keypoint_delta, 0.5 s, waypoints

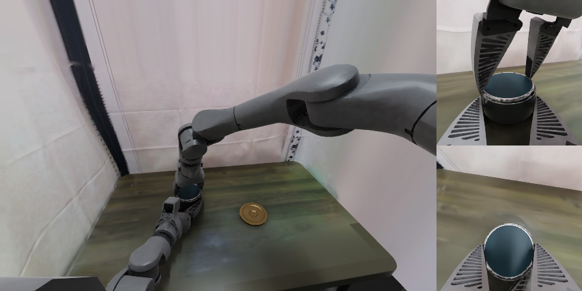R -126 521 574, -16 90 40, 93 1 36, 99. L -129 563 551, 13 31 94, 99 -1 -14, 103. Base. Camera 582, 0 47 88, 100 0 0

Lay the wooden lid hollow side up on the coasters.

R499500501490500496512499504 L500500500486500502514500498 B500500500
